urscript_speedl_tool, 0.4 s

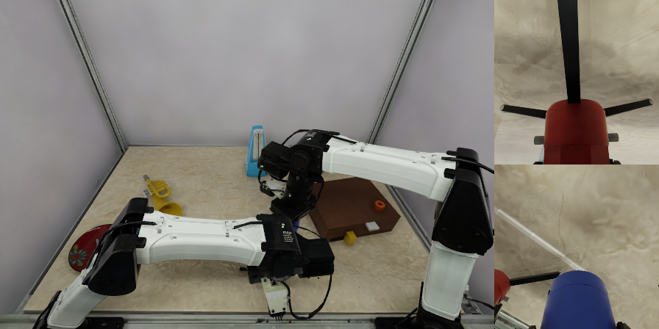R 109 515 382, -6 100 3, 77 3 64, 46. L 46 573 301, -5 88 47, -98 4 -18, 34. Camera 659, 0 64 77, 100 0 0

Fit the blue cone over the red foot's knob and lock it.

speedl(in_tool([0.002, 0.000, -0.002, -0.01, 0.01, 0.00]), a=5) # right
rq_move(250) # right
speedl(in_tool([0.010, 0.000, 0.016, -0.01, 0.01, -0.01]), a=5) # left
rq_move(255) # left
